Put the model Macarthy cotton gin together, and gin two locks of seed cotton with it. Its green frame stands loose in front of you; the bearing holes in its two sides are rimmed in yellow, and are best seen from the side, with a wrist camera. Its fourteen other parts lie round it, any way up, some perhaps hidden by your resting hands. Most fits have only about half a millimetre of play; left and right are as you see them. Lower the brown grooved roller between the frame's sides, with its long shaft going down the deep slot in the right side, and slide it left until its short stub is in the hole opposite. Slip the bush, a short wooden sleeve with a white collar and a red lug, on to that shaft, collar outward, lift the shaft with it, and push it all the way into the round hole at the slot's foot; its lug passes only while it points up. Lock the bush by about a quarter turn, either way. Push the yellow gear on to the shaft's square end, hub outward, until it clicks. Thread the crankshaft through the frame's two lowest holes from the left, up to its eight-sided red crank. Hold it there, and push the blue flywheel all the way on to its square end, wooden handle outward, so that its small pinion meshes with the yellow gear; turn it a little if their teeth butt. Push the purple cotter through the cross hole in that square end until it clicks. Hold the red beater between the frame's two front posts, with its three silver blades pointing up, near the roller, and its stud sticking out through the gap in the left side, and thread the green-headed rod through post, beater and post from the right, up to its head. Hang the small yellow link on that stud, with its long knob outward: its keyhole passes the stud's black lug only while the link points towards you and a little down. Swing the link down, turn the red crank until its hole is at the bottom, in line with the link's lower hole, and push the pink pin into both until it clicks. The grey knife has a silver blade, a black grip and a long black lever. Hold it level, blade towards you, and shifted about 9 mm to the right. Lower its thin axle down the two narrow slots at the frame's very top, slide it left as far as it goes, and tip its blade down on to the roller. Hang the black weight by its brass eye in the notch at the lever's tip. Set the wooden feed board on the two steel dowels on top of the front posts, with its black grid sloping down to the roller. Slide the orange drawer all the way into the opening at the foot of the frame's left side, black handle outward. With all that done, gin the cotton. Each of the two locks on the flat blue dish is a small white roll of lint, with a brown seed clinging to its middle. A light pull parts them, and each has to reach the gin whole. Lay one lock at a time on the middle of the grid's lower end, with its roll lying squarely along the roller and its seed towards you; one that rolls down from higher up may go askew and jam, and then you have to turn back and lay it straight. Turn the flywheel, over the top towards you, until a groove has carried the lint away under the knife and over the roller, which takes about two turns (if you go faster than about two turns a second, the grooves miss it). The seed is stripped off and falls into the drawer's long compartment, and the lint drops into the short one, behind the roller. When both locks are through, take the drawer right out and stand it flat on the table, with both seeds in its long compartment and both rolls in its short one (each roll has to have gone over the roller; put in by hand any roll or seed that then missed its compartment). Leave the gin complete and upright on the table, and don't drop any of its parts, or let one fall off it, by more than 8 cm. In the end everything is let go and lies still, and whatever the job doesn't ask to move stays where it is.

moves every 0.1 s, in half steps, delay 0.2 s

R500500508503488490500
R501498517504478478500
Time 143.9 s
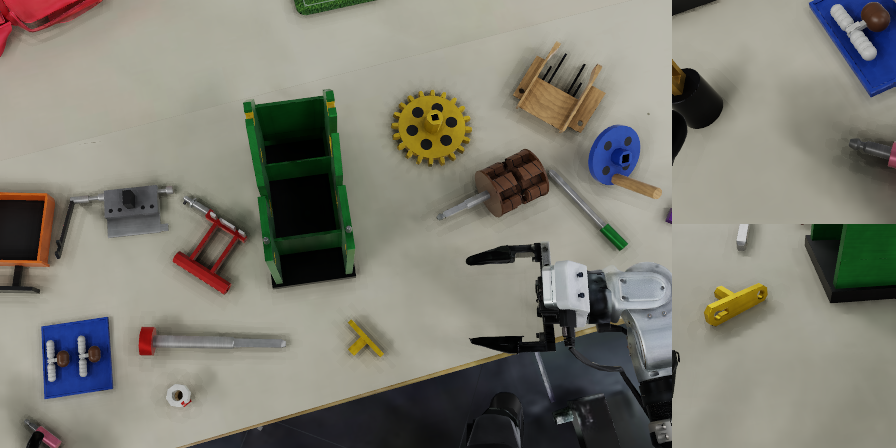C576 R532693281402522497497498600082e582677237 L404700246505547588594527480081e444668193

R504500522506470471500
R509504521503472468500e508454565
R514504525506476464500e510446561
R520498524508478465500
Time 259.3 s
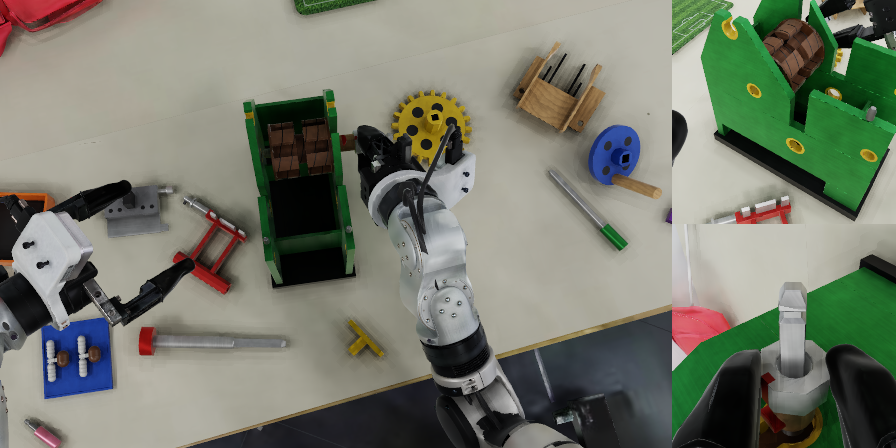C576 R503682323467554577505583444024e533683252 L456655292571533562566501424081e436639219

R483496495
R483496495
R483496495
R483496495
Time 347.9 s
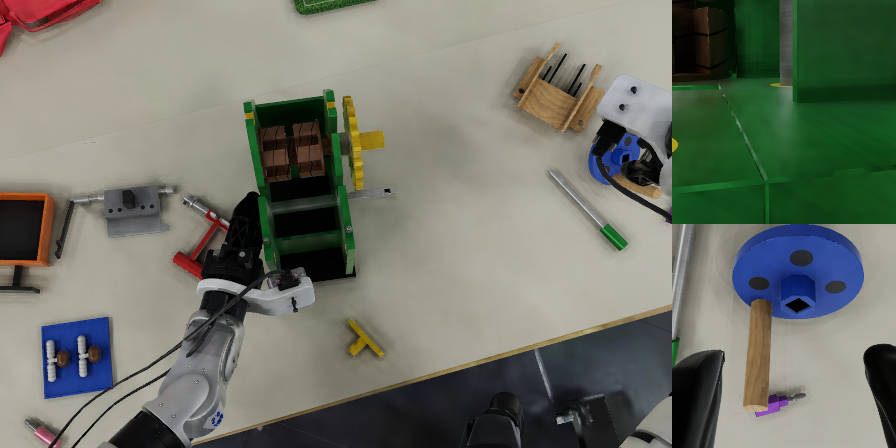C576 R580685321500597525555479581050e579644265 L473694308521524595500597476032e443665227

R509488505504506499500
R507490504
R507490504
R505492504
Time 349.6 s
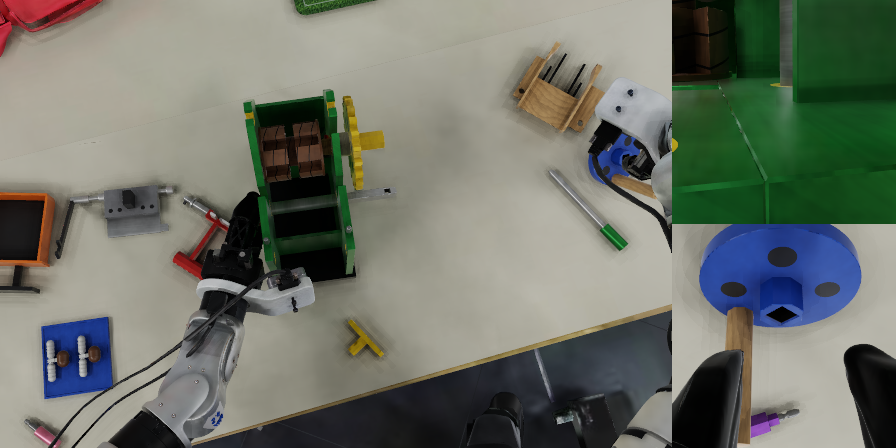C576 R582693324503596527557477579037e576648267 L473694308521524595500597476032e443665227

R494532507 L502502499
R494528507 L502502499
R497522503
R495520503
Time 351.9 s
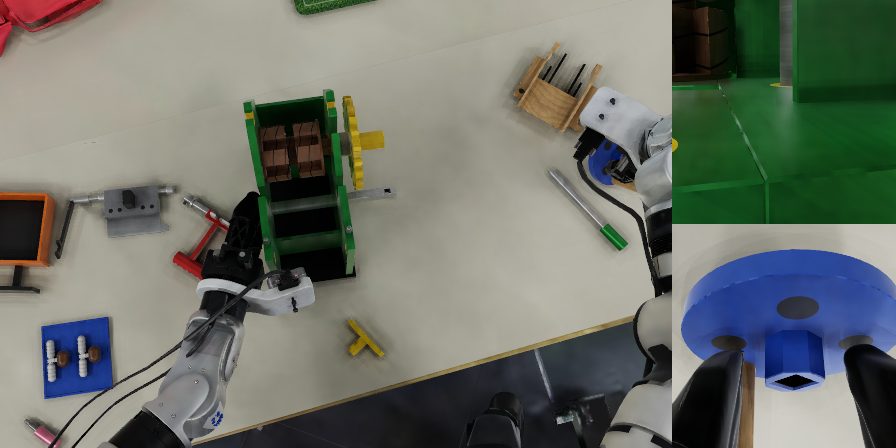C576 R582703326502596527557477579022e572652270 L473694308521524595500597476032e443665227

R500500500500500500482
R500500500500500500481
R500500500500500500481
R500490500
R500480500
R502456501
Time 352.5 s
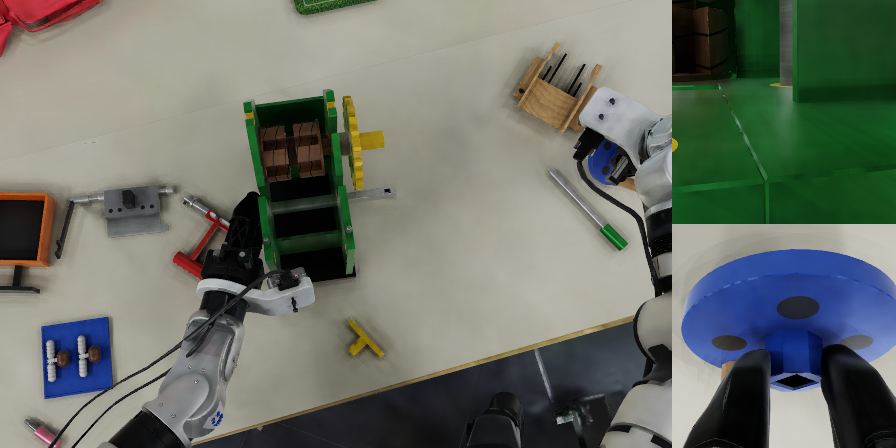C576 R582703326501596527557477579019e572651270 L473694308521524595500597476032e443665227

R506438500
R506454500
R507480498
R505496497
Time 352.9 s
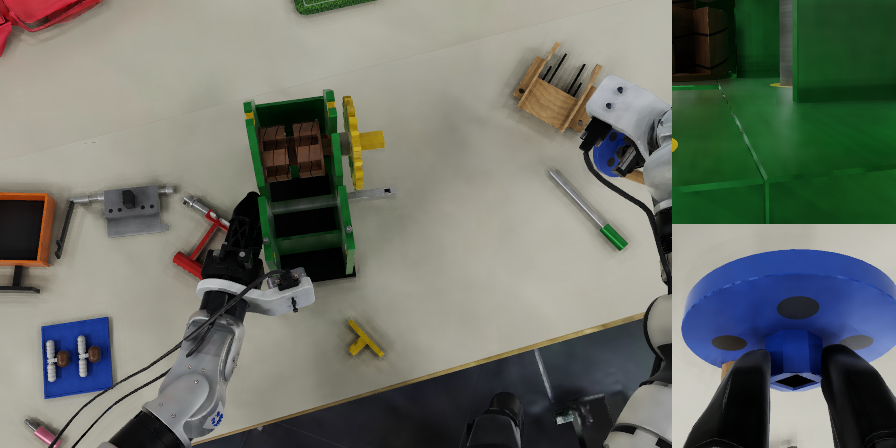C576 R581695327501596527557477579019e573649270 L473694308521524595500597476032e443665227

R504496499
R504496499
R506496500
R506496500
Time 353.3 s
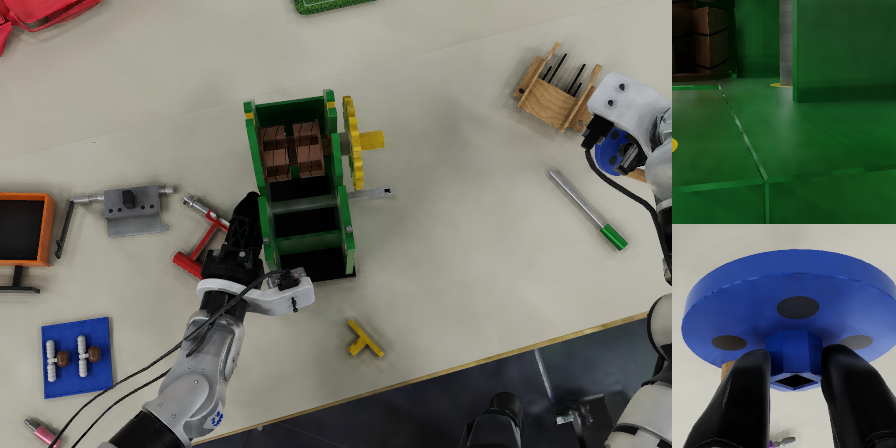C576 R581694326501596526557478579019e573648270 L473694308521524595500597476032e443665227

R504498499
hold
hold
hold
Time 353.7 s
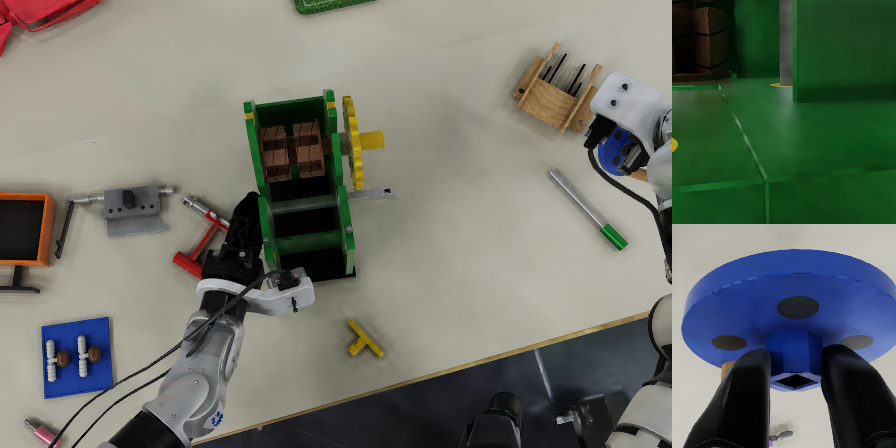C576 R582694326501596527557477579019e574648269 L473694308521524595500597476032e443665227

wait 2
R480492498502486509490
R460484495502474515490 L502502499
R441478494504464522490
R431478493505460526490
R430478490505458526490 L502502499
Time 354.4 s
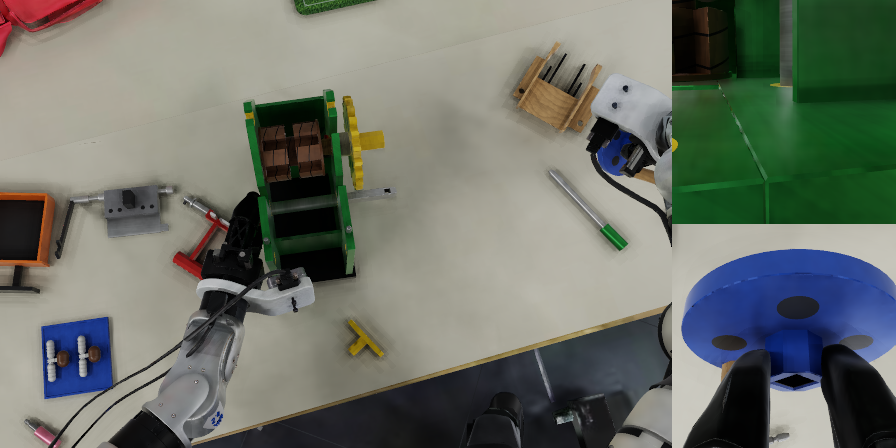C576 R578692325493596527549479585019e576647268 L473694308521524595500597476032e443665227

R429478486505458526490
R428480483505458524490 L502502499
R428482482507458527490
R426484483509458527490
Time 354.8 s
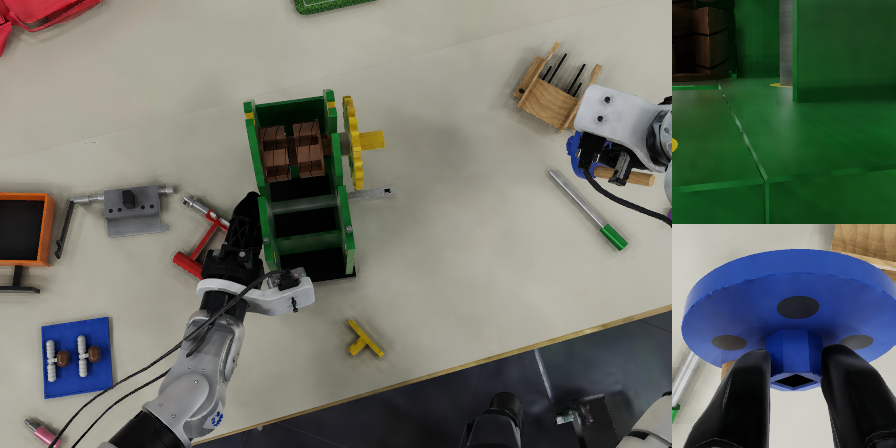C576 R568689323475593526530482594019e579647265 L473694308521524595500597476032e443665227

R428486483510460530490
R427488485512462531490
R429488486512464532490
R426490491515466535490
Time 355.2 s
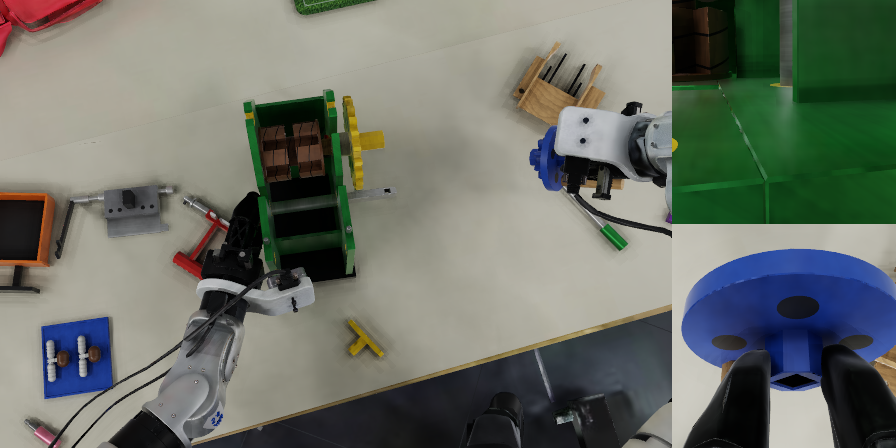C576 R557688319457588521510481598019e580649263 L473694308521524595500597476032e443665227

R425492493516468538490
R432494497520472539490 L502502499
R434494498523474538490
R435496500524476538490
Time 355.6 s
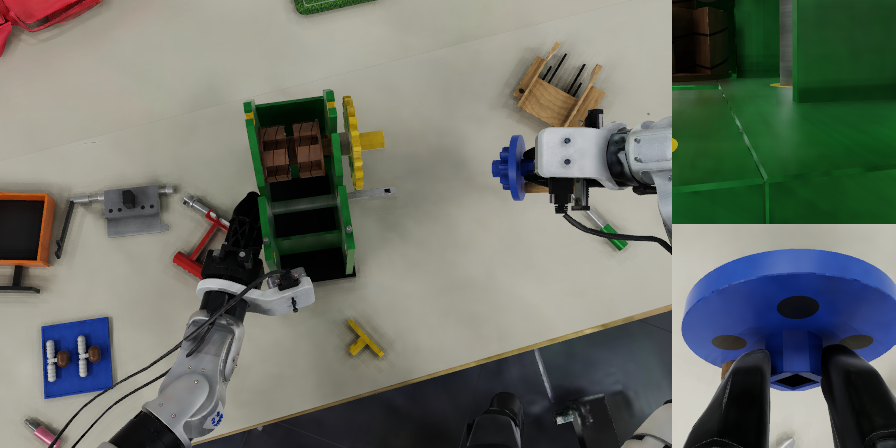C576 R546689318438577517495474596019e580653263 L473694308521524595500597476032e443665227

R435498500524476538490
R435506496524478538490
R442508492522482533490
R456504494518486526490
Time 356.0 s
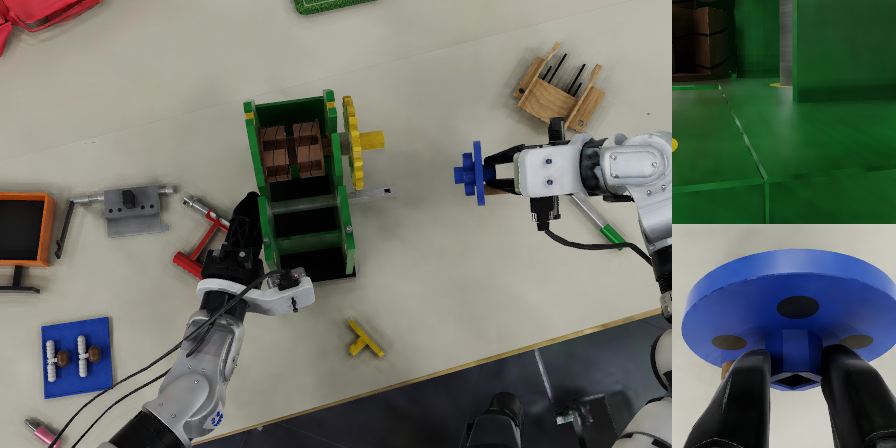C576 R536691317422561516487460591019e577659264 L473694308521524595500597476032e443665227

R464502494515490521490
R468502495513492518490 L502502499
R471500494512492516490
R476502495509494513490
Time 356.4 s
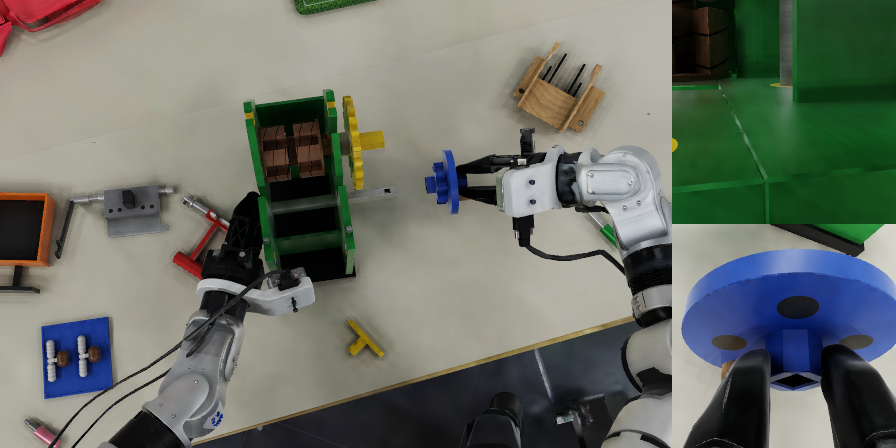C576 R530693315415551514486452587019e573664264 L473694308521524595500597476032e443665227

R478498496507494512490
R478494498505496510490
R478492498504498507490
R480492498503500505490
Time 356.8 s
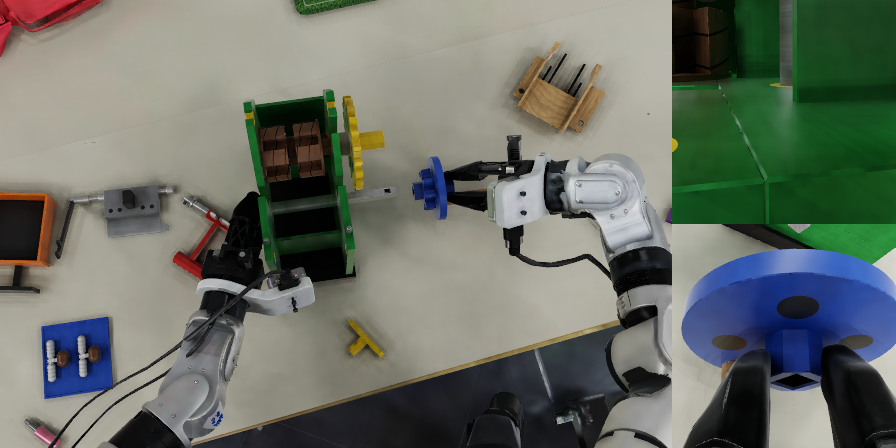C576 R526695314412546513485448584019e571666265 L473694308521524595500597476032e443665227

R480494496
R486494498
R490494499
R494494500
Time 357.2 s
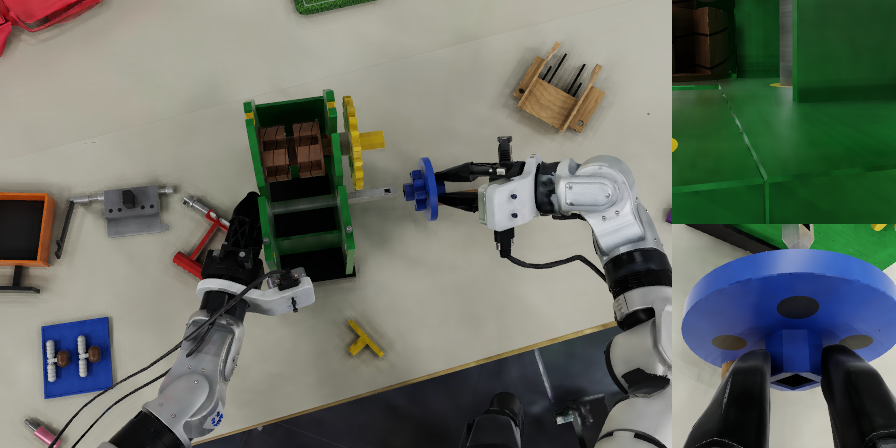C576 R524695314412545513485447583019e571667264 L473694308521524595500597476032e443665227

R496494501
R496494501
R496494501
R496494501
R496494501 L502502499
R496496501
R496498499
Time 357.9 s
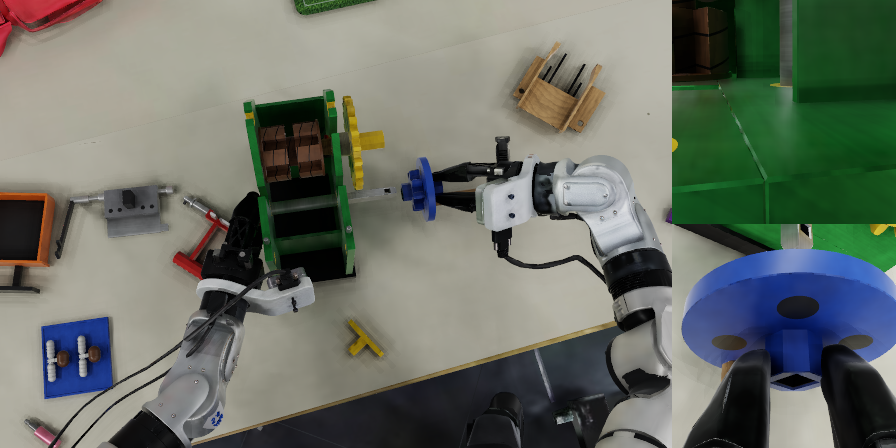C576 R523694314412545514486447583019e571667264 L473694308521524595500597476032e443665227

hold
hold
hold
hold
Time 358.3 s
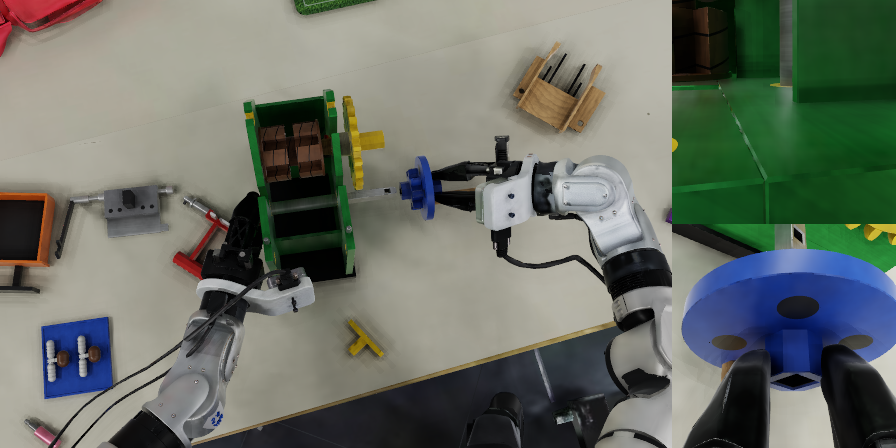C576 R523694314411544514487446583019e571667264 L473694308521524595500597476032e443665227

R498500499
R494500500499498502490
R492502500
R492500500
R494500498
R492498500
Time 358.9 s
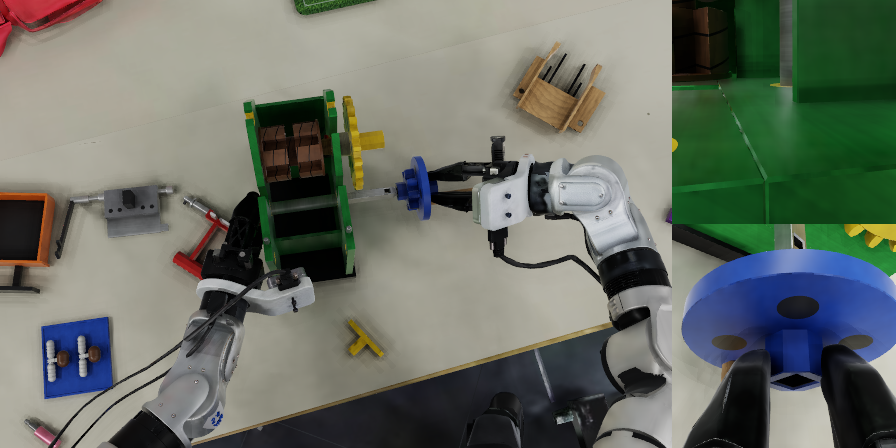C576 R522694314411543513487446583019e570667265 L473694308521524595500597476032e443665227

R494502500 L502502499
R492502498
R492502498
R492502500
